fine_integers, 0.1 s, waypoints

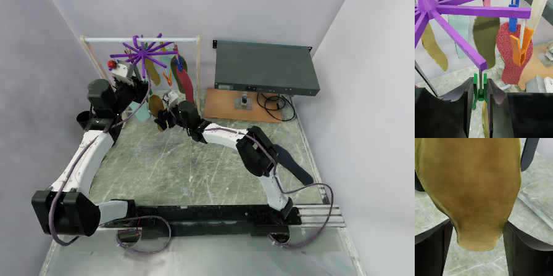R 409 195 179, 54 83 -16, 83 -55 -9, 58. L 423 221 355, 91 -41 -1, -41 -91 1, 14. Camera -123 6 856, 52 -3 -85, -2 -100 2
40868,19472,17875,-17872,-8641,-14451,5832,42339,22086,35507,19964,-4219,19750,1403

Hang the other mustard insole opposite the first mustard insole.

40953,19632,22059,-18012,-8517,-14432,1784,42340,22086,35505,19957,-4215,19766,0
